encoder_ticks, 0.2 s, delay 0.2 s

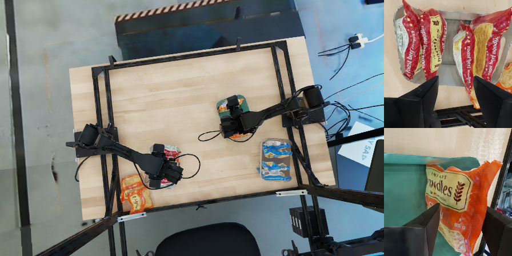R joints 9 97 58 -46 39 -6, 63 -150 90, 62 15 -77, 75 17 64, 39. L joints -32 96 83 -79 1 -19, -161 215 161, 1 4 -100, -97 23 0, 40. Camera -209 74 1448, 15 -2 -99, -15 -99 0
2149,3156,2708,1520,2494,1983,39,1686,3142,2993,1151,2059,1830,40

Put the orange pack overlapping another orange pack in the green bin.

2157,3152,2719,1493,2494,1995,40,1686,3142,2993,1151,2059,1830,40
